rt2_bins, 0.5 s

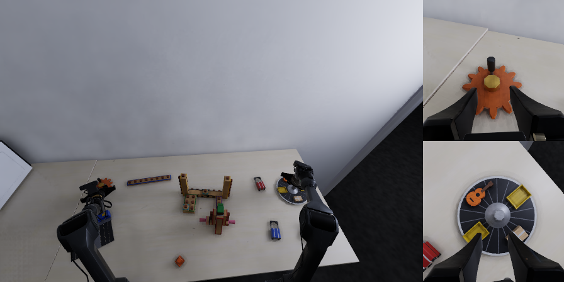R 452 -486 110, 27 -25 -93, -58 -81 4, 34. L 486 595 46, 78 39 -50, 45 -89 1, 45. Camera -40 7 971, 69 -4 -72, -3 -100 2

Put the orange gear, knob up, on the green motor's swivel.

0 128 126 127 129 127 125 167 128 128 128 128 128 128 139
